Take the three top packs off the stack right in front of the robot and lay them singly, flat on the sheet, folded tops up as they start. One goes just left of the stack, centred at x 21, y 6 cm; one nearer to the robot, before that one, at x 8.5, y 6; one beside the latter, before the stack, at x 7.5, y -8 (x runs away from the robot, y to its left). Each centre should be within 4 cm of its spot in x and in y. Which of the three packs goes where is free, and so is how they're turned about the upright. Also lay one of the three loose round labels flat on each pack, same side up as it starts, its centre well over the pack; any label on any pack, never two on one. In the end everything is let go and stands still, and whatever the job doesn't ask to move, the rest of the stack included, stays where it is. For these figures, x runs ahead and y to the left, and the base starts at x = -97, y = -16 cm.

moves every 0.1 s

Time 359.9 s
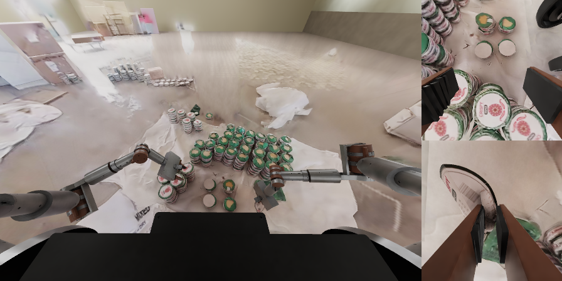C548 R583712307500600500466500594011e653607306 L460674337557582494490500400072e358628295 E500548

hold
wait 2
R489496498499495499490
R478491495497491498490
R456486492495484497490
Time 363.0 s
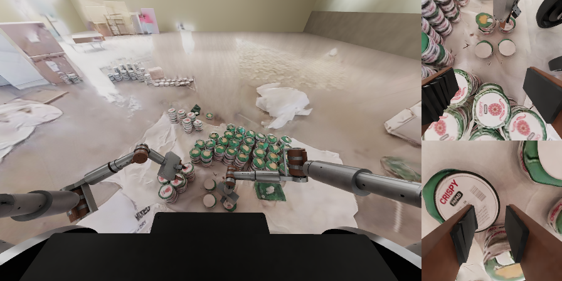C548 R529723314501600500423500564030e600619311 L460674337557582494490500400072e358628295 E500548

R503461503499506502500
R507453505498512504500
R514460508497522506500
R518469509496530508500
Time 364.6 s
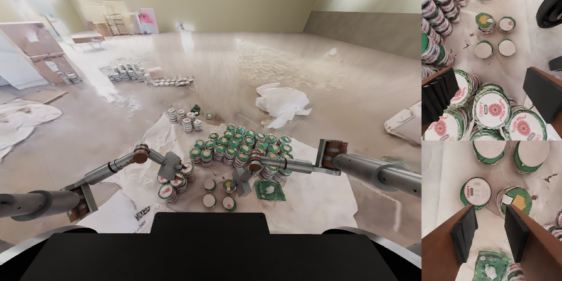C548 R541695320481598498483499599030e631611314 L460674337557582494490500400072e358628295 E500548

hold
hold
hold
hold
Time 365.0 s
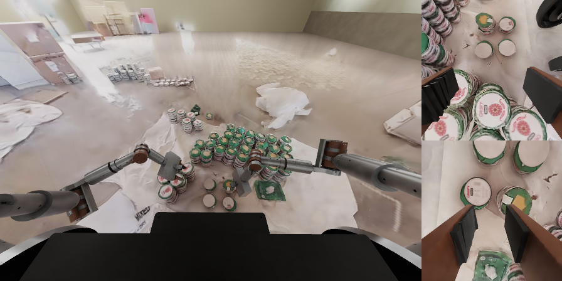C548 R541695320481598498483499599030e631611314 L460674337557582494490500400072e358628295 E500548

hold
hold
hold
hold
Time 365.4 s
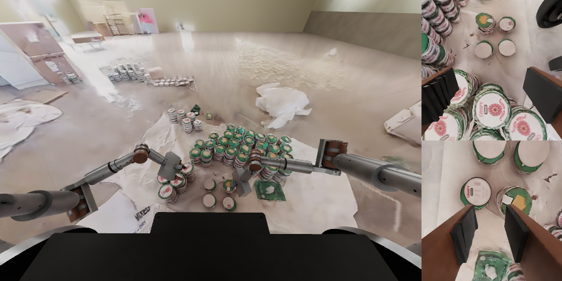C548 R541695320481598498483499599030e631611314 L460674337557582494490500400072e358628295 E500548

done
